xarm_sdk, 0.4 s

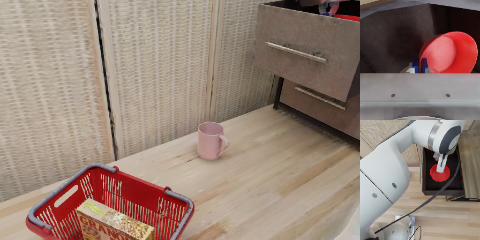R 405 -318 404, -23 6 -97, -94 25 24, 3. Camera -77 514 566, 72 -47 -51, -55 -84 1
arm.set_servo_cartesian([404.6, -317.6, 403.7, 166.4, 0.1, -105.1])
arm.set_gripper_position(31)

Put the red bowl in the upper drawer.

arm.set_servo_cartesian([405.4, -321.3, 319.3, 166.6, -0.2, -105.1])
arm.set_gripper_position(0)
